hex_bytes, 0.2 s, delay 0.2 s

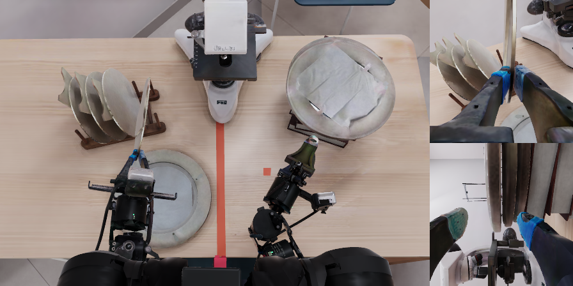R 193 834 296, 50 -1 86, 0 100 1, 51. L -162 782 262, 1 16 99, 95 30 -6, 3. Camera 998, -1 94 34, 100 1 0

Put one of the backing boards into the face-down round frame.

80080080080080080072B79D87276079B8139D5FFF
